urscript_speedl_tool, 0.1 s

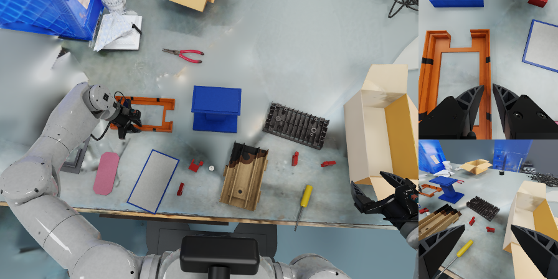R 449 796 134, -24 58 78, 95 -2 30, 89. L -269 1016 377, 35 94 -1, -6 1 -100, 27. Camera 1038, 0 95 31, 100 0 0

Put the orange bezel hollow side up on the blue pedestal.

speedl(in_tool([0.000, 0.000, 0.000, 0.00, 0.00, 0.00]), a=5) # right
rq_move(2) # right
speedl(in_tool([0.005, -0.003, 0.008, -0.05, 0.01, -0.02]), a=5) # left
rq_move(255) # left
